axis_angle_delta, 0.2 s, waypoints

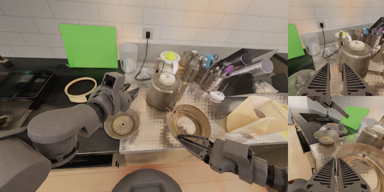R 364 -107 116, 58 64 -49, 78 -61 14, 8. L 575 91 209, 79 -41 -45, -48 -88 -4, 39. Camera 230 94 563, 64 -11 -76, -8 -99 7

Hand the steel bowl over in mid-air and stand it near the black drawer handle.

right position: 0.0 3.1 1.0; rotation: -0.34 -0.17 0.92 2.7; gripper: 0.0
left position: -3.2 0.8 -0.1; rotation: 0.45 0.39 0.80 1.1; gripper: 3.9
